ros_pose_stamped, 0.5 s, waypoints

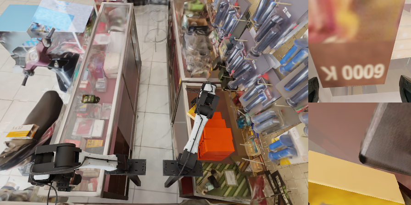R 438 -314 17, -15 13 -98, -67 -74 1, 77. L -53 446 86, 3 -18 -98, 100 -3 4, 88. Camera -154 13 1119, 51 0 -86, 2 -100 2
right_pose: {position: {x: 0.4383, y: -0.3136, z: 0.0165}, orientation: {x: -0.928, y: 0.360, z: 0.094, w: 0.032}}
right_gripper: {position: 0.0768}
left_pose: {position: {x: -0.0531, y: 0.4456, z: 0.0856}, orientation: {x: 0.716, y: 0.692, z: -0.051, w: 0.075}}
left_gripper: {position: 0.0881}

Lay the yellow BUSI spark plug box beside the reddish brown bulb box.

right_pose: {position: {x: 0.4647, y: -0.2853, z: 0.0558}, orientation: {x: -0.927, y: 0.364, z: 0.083, w: 0.034}}
right_gripper: {position: 0.0559}
left_pose: {position: {x: -0.0147, y: 0.4309, z: 0.2089}, orientation: {x: 0.764, y: 0.645, z: -0.025, w: 0.021}}
left_gripper: {position: 0.0978}
